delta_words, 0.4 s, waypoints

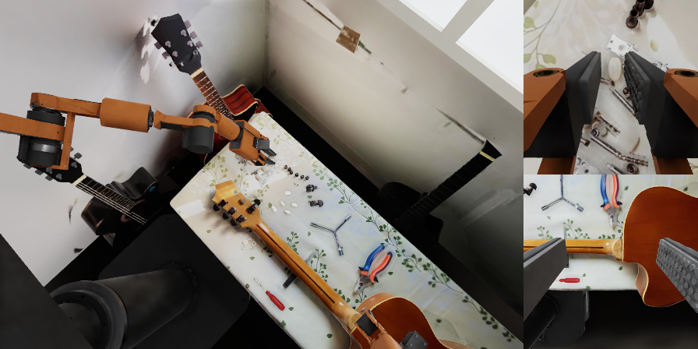R 230 668 -143, 16 97 19, 71 2 -71, 72. L 28 956 287, 48 87 -6, -13 1 -99, 19. Camera 979, 0 97 24, 100 0 0

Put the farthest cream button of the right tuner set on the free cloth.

R tipaway 0 L right 1 down 2 away 1 tipaway 0 close 1
